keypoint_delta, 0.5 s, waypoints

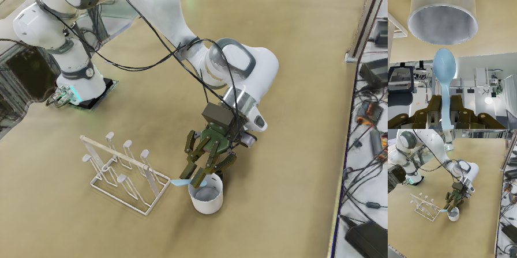R -75 563 338, -59 35 -73, 78 1 -63, 12. Camera 750, -9 75 65, 99 12 0

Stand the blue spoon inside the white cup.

R511551515510501491492500506
